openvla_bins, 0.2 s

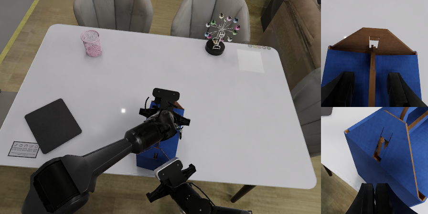R 1 200 677, -48 -26 84, 83 -44 34, 0. L 17 22 748, 7 -12 99, 97 23 -4, 34. Camera 814, 9 -51 -86

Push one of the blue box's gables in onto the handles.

128 128 128 128 128 128 0 128 126 125 128 128 129 114
